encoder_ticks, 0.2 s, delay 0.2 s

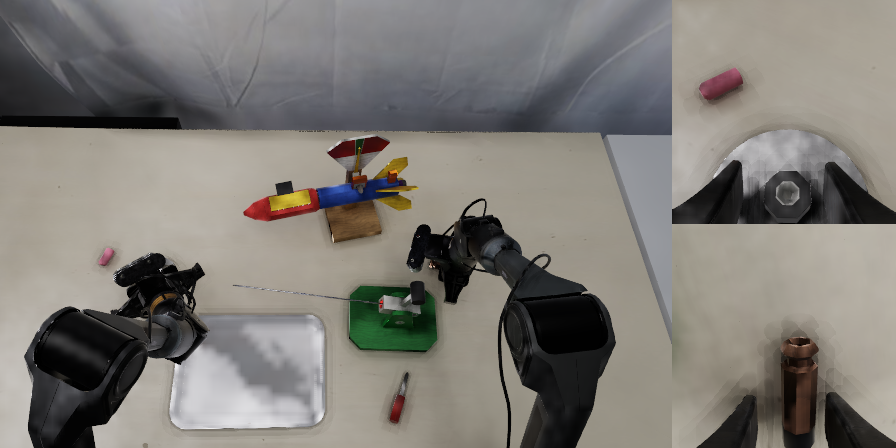R joints 6 120 -69 -4 35 -66, 398 -272 18, 18 -6 -98, 95 -25 19, 35. L joints -25 116 -37 -72 -47 18, 375 293 34, 68 47 -57, 56 -83 -2, 41. Camera -4 -3 926, 48 -5 -88, -2 -100 4
2113,3413,1267,2001,2452,1292,35,1759,3371,1627,1231,1509,2257,41

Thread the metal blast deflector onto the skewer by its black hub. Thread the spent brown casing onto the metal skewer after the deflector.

2112,3414,1267,2008,2440,1288,0,1762,3374,1627,1247,1516,2245,0
